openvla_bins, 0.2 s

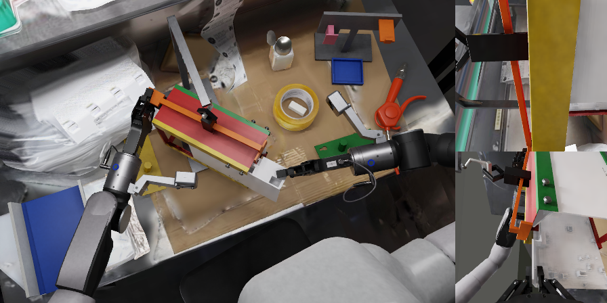R 109 45 903, -97 21 11, 14 14 98, 7. L -165 -117 961, 26 -93 27, 4 29 96, 20. Camera 1077, 0 -27 -96

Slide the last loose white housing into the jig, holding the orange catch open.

120 124 130 128 128 128 0 128 128 128 128 128 128 0
